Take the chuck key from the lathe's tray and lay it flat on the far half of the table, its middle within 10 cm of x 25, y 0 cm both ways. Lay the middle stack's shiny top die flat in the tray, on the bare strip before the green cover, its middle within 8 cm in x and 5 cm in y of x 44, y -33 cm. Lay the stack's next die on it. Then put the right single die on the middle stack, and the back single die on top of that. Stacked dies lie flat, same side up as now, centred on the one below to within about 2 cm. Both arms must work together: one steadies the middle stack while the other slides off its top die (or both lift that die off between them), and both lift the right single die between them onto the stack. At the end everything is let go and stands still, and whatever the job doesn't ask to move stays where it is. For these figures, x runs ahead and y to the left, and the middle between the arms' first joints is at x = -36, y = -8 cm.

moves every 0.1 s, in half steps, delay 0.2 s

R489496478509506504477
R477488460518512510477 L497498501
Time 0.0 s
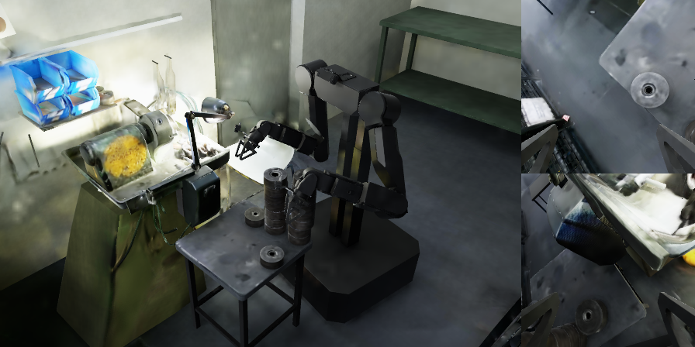C534 R476772679436562455476540588100e565785727 L526771574452581466499539592099e624755577

R461478425515512510475e431500441
R447472425518516510489e405496440
R426468435527516511485
R413468446525522510492
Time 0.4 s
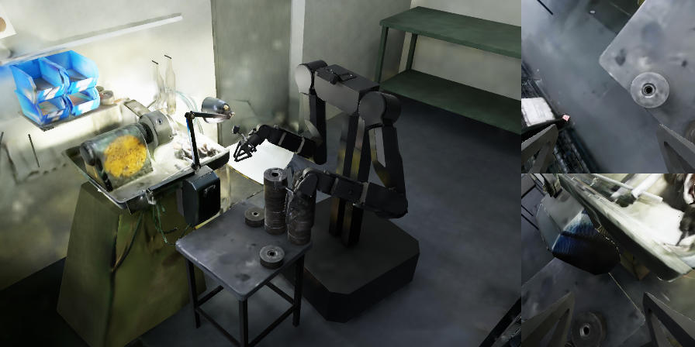C534 R470769671428563473487526596062e557784717 L526771574452581466499539592099e624755577

R406480457519526504486e390470437
R403494468517528500491e389464453
R396502499519526501492
R403512521512526496500
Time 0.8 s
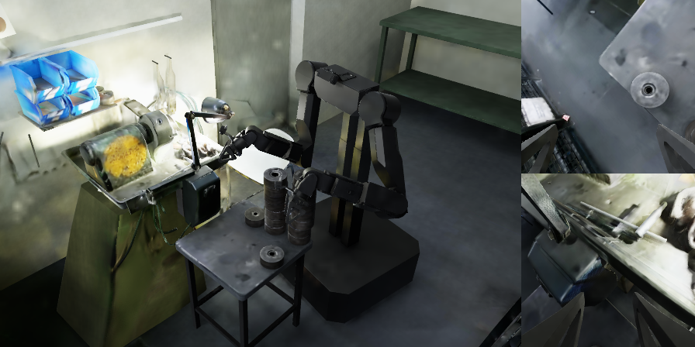C534 R450764663422563498508512599043e536779704 L526771574452581466499539592099e624755577

R417518547508528496500
R423516559503528495500e433476513
R433514570501534496500e440478517
R435514574499534497500
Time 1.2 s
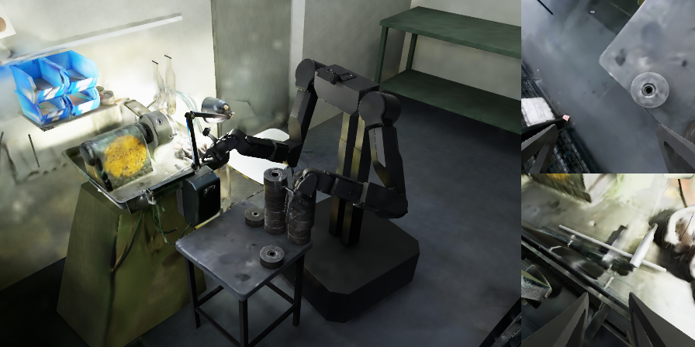C534 R436767671426566515528510596040e524774700 L526771574452581466499539592099e624755577

R449518560497532498500
R460520552498530496500
R466516542498524496500
R469510539500520500500
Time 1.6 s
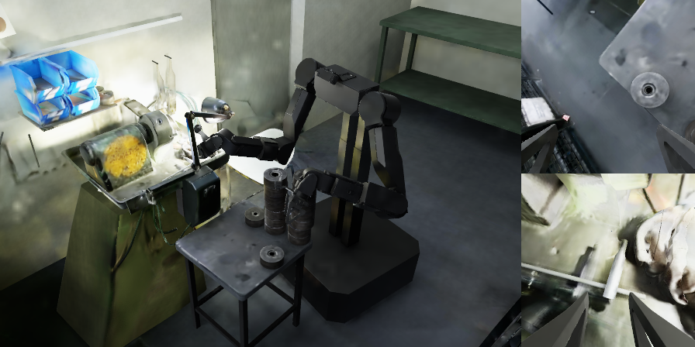C534 R427771681432568528548512587040e517771700 L526771574452581466499539592099e624755577

R477506530500516500500e468486515
R481506524501512498500e470488519
R480496518504504501500
R488494504
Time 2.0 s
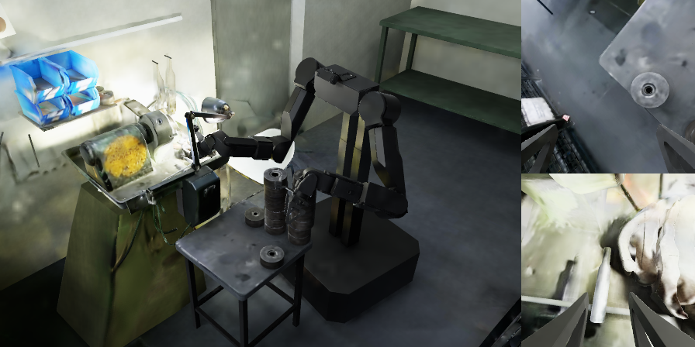C534 R425773686437569535557512581040e513769700 L526771574452581466499539592099e624755577

R492492502
R493492503
R492492504
R492492504
R492492504
R495494504
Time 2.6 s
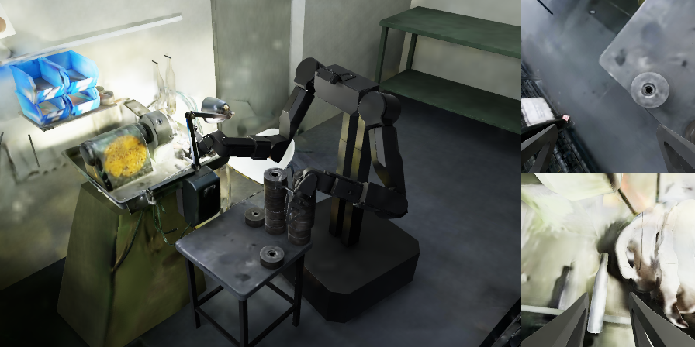C534 R424773686437569535557512581040e512768701 L526771574452581466499539592099e624755577

hold
hold
hold
R497504498499504497500
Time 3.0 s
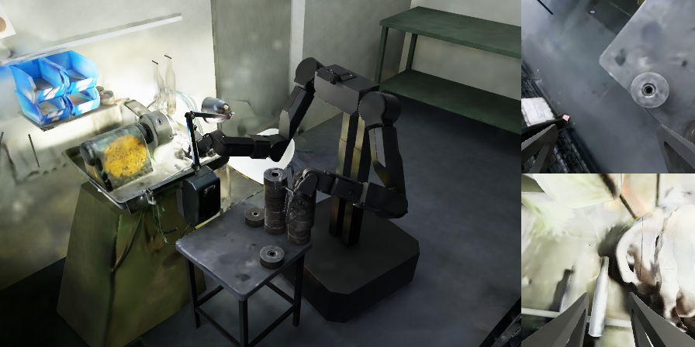C534 R423772687437569535558512581040e511767701 L526771574452581466499539592099e624755577

R493510495497506493500
R493512493495508489500
R496514492495508487500
R496516492496508488500
R498516496498506492500
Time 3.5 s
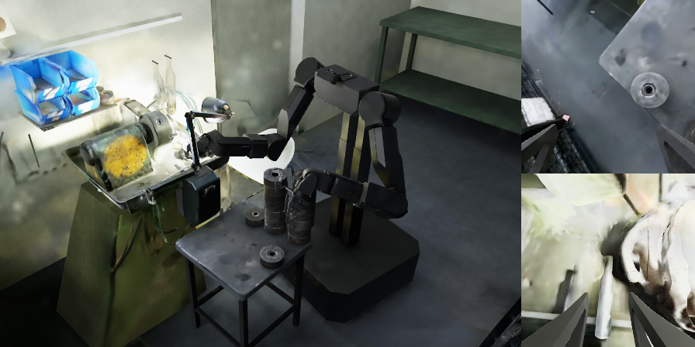C534 R421774685443574536562510578040e508765699 L526771574452581466499539592099e624755577

R499518497497504493500
R502520497497504493500
R503520495496504495500
R503518495
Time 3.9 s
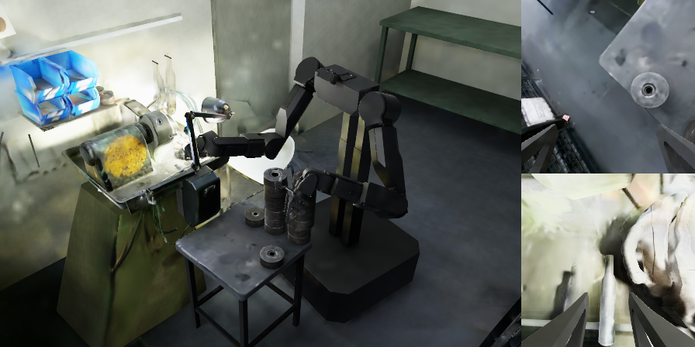C534 R420776686447576537564508576040e506763698 L526771574452580466499539592099e624755577

R506520495
R506522495
R509524494e500504507
R509524494e499504509
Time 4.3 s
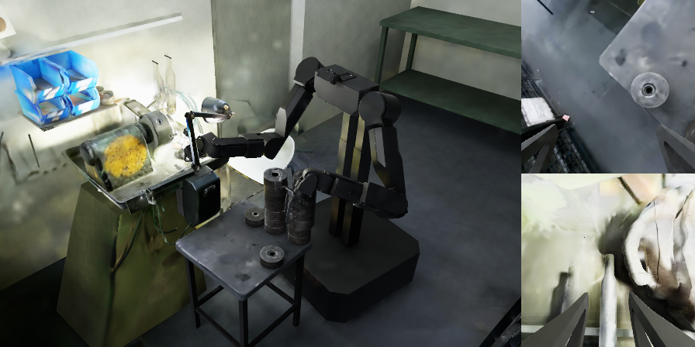C534 R420779685447577536565510575040e506763698 L526771574452581466499539592099e624755577

R504516498504498498481
R503514507503500499481
R504512505501500498471
R506510502499500497482
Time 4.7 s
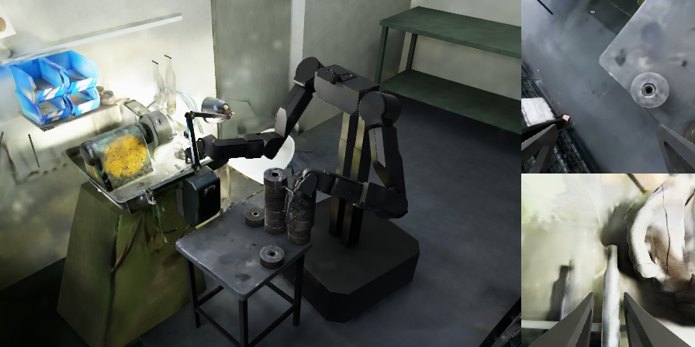C534 R420780684447577536565510575018e505762698 L526771574452580466499539592099e624755577

R505508503501500498485
R505508503501500498485
R506510502501500498485
R506510502
R505508503
R506508502
R506508502
R500500500
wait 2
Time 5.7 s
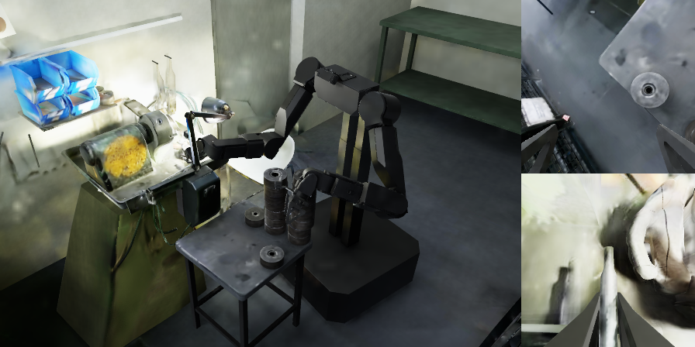C534 R420780684447577536565510575016e505762698 L526771574452580466499539592099e624755577

hold
R499478504499500502490
R498458511497500505490
R483452500486498520490
R470446491479496534490
